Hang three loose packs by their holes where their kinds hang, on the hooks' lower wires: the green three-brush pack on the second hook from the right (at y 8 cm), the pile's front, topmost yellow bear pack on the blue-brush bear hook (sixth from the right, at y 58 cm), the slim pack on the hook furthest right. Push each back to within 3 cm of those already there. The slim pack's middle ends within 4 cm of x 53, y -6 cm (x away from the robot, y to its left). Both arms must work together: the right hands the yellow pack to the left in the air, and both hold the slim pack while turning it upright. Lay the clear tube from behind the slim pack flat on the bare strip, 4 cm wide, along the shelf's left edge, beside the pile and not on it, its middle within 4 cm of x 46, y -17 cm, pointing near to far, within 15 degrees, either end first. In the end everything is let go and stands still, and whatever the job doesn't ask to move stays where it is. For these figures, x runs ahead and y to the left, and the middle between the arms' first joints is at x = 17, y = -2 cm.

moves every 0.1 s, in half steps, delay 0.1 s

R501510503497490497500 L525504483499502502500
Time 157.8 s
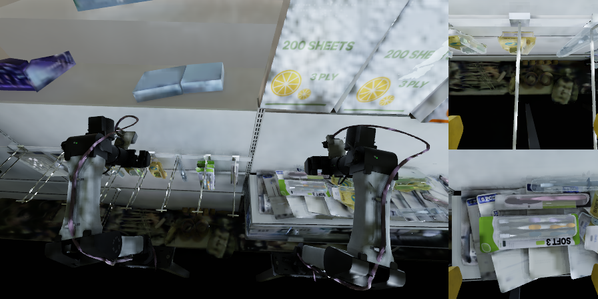C552 R590642340503587550600498497094 L411646350503590543600498497094

R504518506494480494500 L548510466499504504500
R506524508493472491500 L563512454498504506500
R506530508489468490495 L562506450503500503500
R503532510489462490495 L559508449503498503500
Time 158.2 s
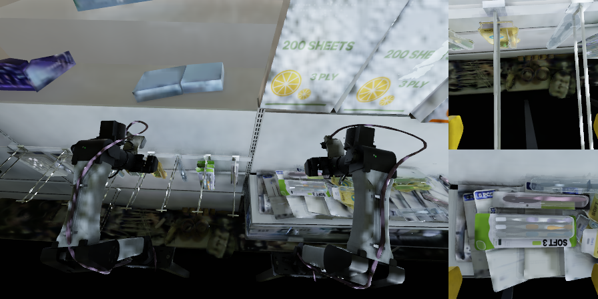C552 R591644340503588548600495504093 L420648346505591541600498491094

R501528509490462492500 L553514453
R502530507490462492500 L553516453500496500500
R502530507490462492500 L553518453501496498500
R500530506490462492500 L550518454501496496500
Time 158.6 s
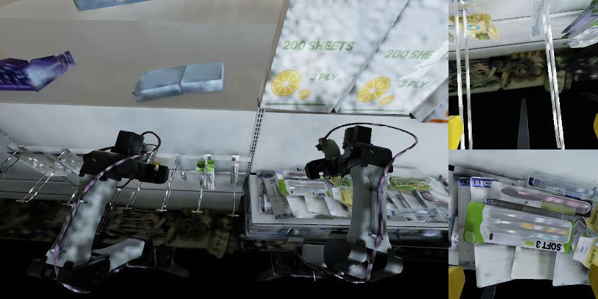C552 R592647342501590543598490518090 L430650338506591541599499487094

R500530506490462492494 L551516452501498496500
R500530506490460492494 L551514452502498494500
R501530504489462494500 L550512454502498494500
R501532504489462494500 L549512452502498494500
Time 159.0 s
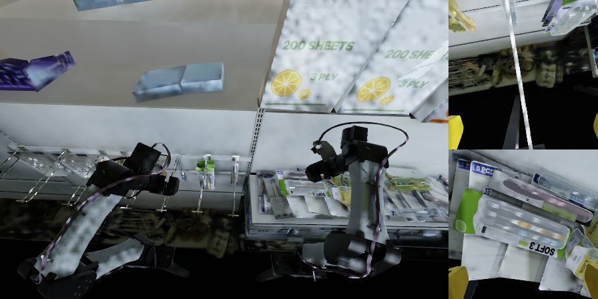C552 R593652343499592538592486537085 L442654329512591539598496479094

R501532504489462494500 L550512450502498494500
R501532504489462494500 L545514452502498494500
R501532504489462494495 L543518452502498494500
R501532503487462493495 L543520452503496492500
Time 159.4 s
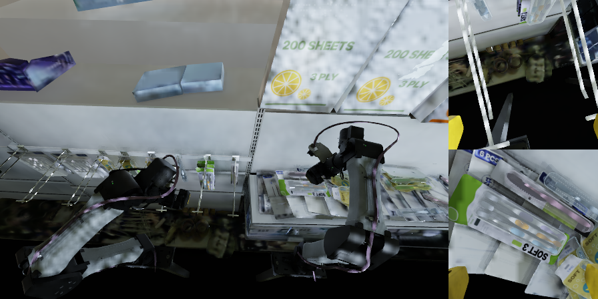C552 R594656345497594534583484553084 L453656319517591537596493472094

R502532501487464493500 L542520453503496492500
R502532501488462492500 L541524455501494490500
R504534501486462491500 L539530456501492490500
R504532499486464491500 L536532458501492490500
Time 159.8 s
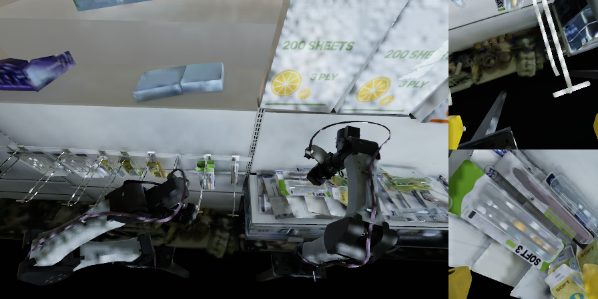C552 R595660347496596529572483567080 L461661309521592534594491466094

R506538500483460488495 L523518478503488491500
R506540500483454488495 L509504499505486491500
R506546500482450485494 L500496511506486494500
R506548502480446484500 L496496511505490498500
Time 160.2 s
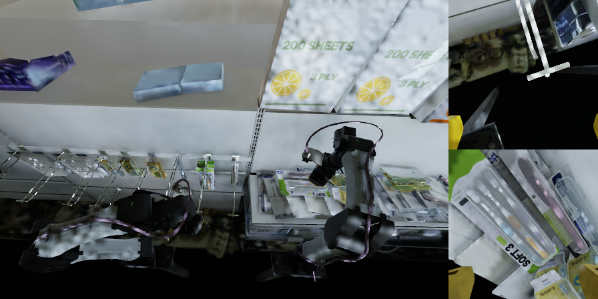C552 R596664348497597524560483578076 L465665303524592532593487466094

R504548501480444484500 L494498511504494499500
R504546501480444484500 L495498509504496499500
R504544499479448486495 L495498507
R505540498481454487495 L496498505
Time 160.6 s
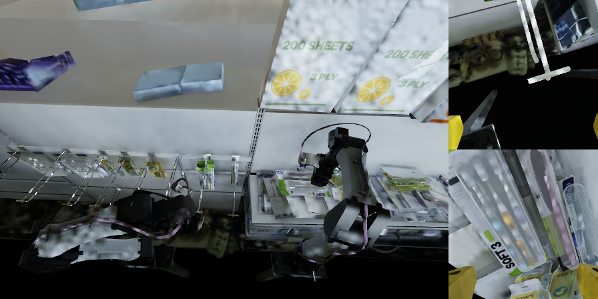C552 R598671351500599516535485592072 L465664304524591534594487469094

R504534495482460490500 L499500504
R499524491486470493500
R497522490485474495500
R497524490485474495500
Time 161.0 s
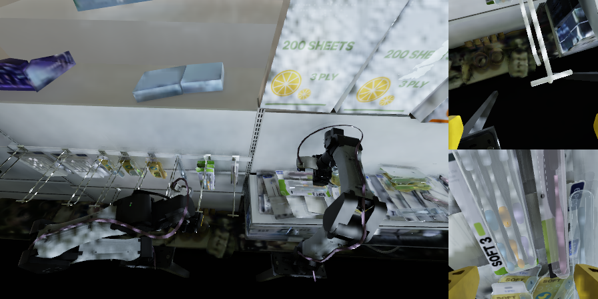C552 R600674352503599512519487597069 L465664305524590535594487470094

R497528490483474494500
R500528489483474494500
R498526489485478495500
R496520486486484497500
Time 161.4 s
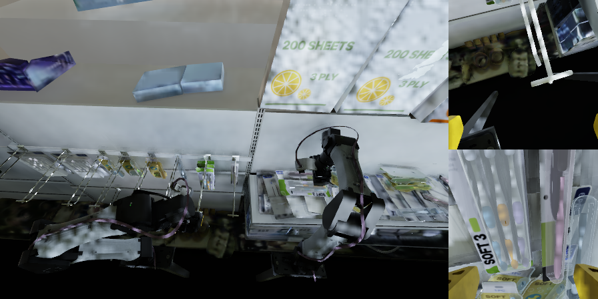C552 R600676353506599510509489599069 L465664305524590536594487470094

R495516485487488500500
R493512485489492502500
R493512485489494502500
R493512485489496502500
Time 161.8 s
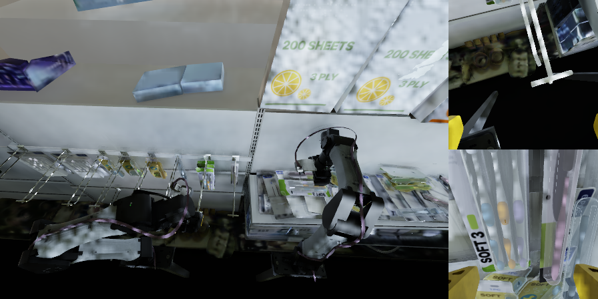C552 R601678353507599509504491599069 L465664305524590536594487470094

R493510485489496502500
R493510485490496503500
R493506485493498502500
R496502488
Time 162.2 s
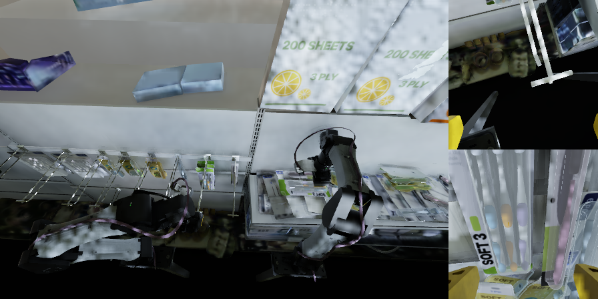C552 R600679353507600507502493600069 L465664305524590536594487470094

R496500492
R499498496
hold
hold
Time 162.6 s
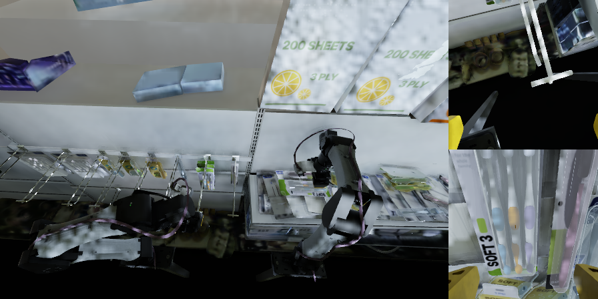C552 R600679351506600504502496600069 L465664305524590536594487470094

hold
R497514497498498499500
R496530494496498501500
R494540492494498498500
R496542499497498497500
R499540504
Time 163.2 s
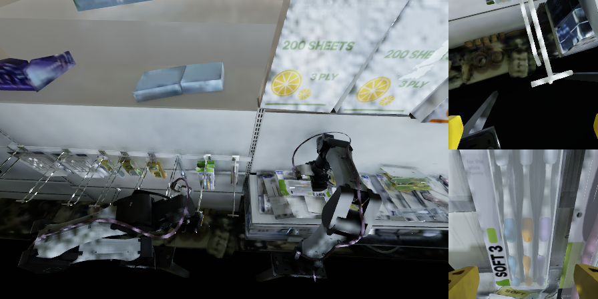C552 R598685348505600499501501600069 L465664305524590536594487470094

R501536509503498497500
R504524512
R505520517505500498500
R505518517505500498500
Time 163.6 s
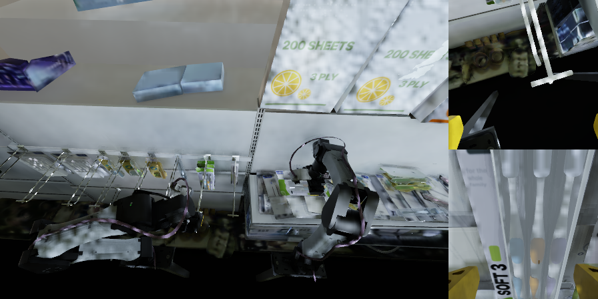C552 R598690347505600497500503600069 L465664305524590535594487470094

R504522514
R502518511
R502518511
R502520511
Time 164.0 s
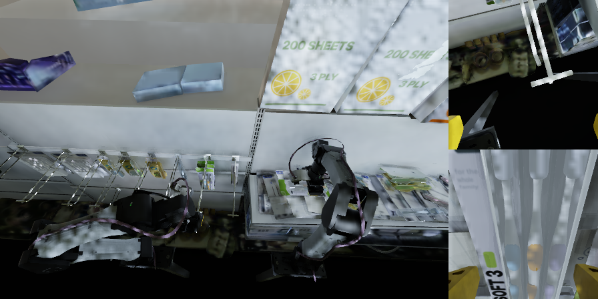C552 R598692348506600498500502600069 L465664305524590535594487470094

R503524510
R503524510
R502518511
R502512511
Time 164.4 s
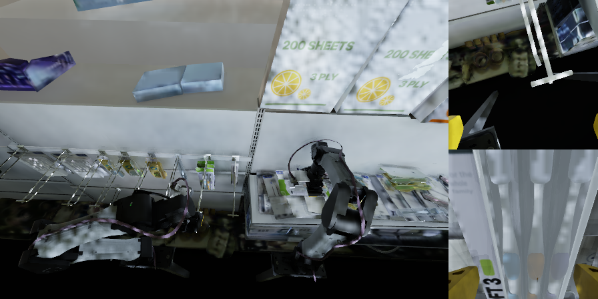C552 R598694348506600498500502600069 L465664305524590535594487470094

R503510510
R503508510
R502508507
R502508507
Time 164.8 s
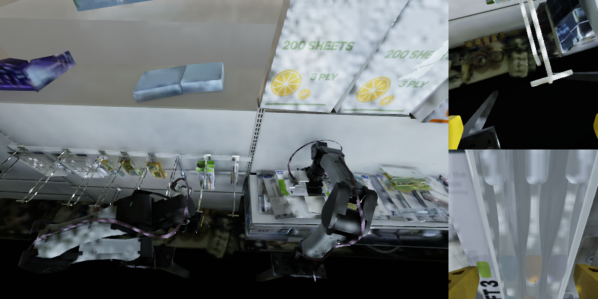C552 R598695348506600499500501600069 L465664305524590535594487470094

R502506507
R501504504
hold
hold
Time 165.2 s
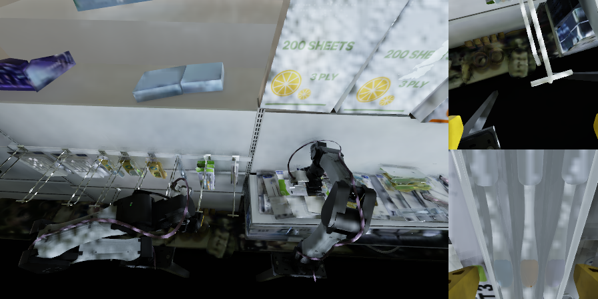C552 R598696349506600499500501600069 L465664305524590535594487470094

hold
hold
R500500500502500501460
R500500500502500501460
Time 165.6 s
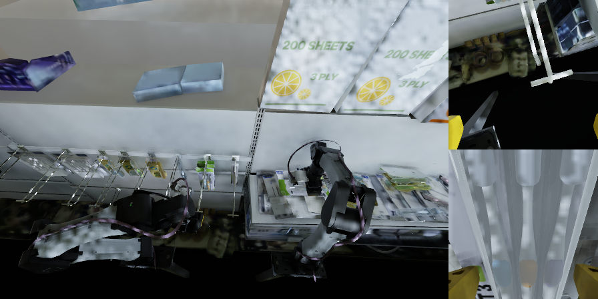C552 R598696349506600499500501600069 L465664305524590535594487470094

R500500500500500500460
R501498498500500500460
R501498498500500500460
hold
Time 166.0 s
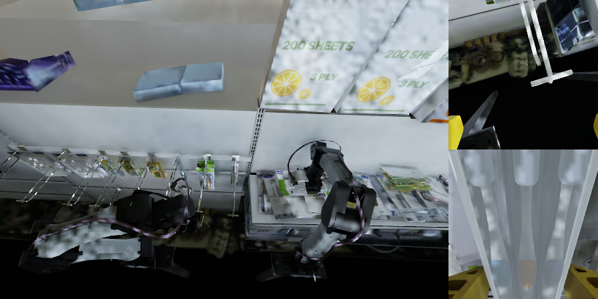C552 R598696349506600499500501600052 L465664305524590535594487470094

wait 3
R501476498
R499452497
R474434484506510502490
R450422474513518505490
R429426460515522505490
R419436452516526510490
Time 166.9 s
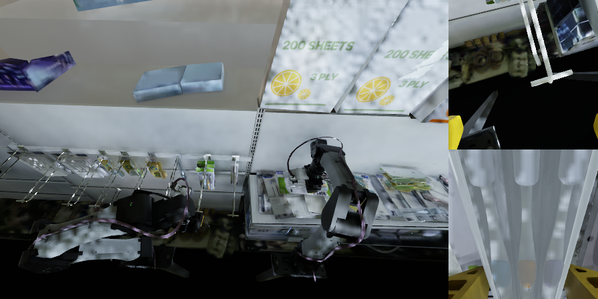C552 R596690348507600501502499600052 L465664305524590535594487470094

R420452450513528511490
R441472462509524512490
R441474464509524512490
R437472463513524511490
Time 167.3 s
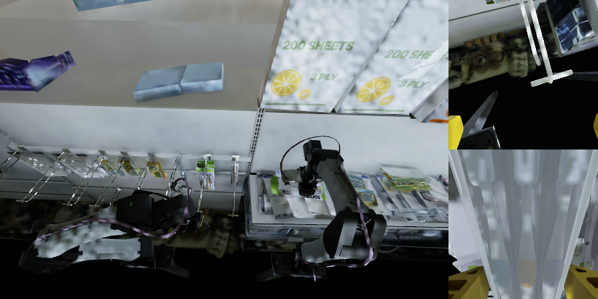C552 R584681341505599509511490599052 L465664305524590535594487470094

R424468456515524512490
R440470466513520511490
R444472467513522511490
R441478464513522511490
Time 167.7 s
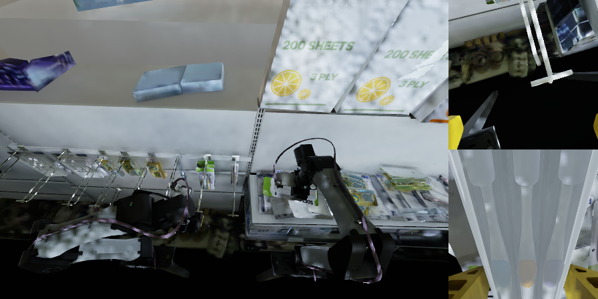C552 R574677335503599516519484597052 L465664305524590535594487470094

R429476454517520512490
R447476464516518510490
R453476466517522512490
R449480465517522512490
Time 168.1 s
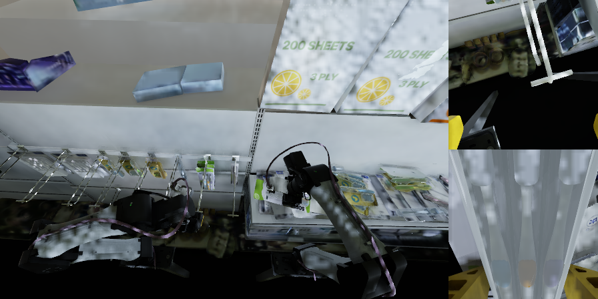C552 R563674328499597523524478595052 L465664305524590535594487470094

R438480454519520513490
R452478468517518512490
R458478470520522516490
R454482467519524517490
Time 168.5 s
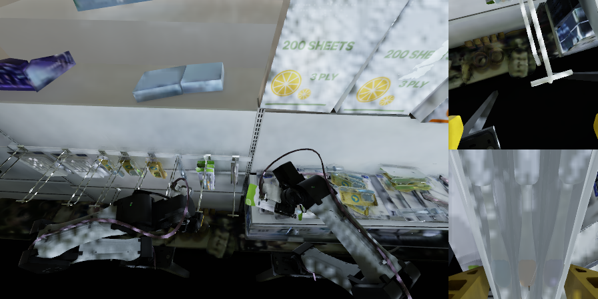C552 R554672321496596528526474593052 L465664305524590535594487470094

R439482457524520521490
R454480475520520520490
R457480478521524524490
R449482477523528530490
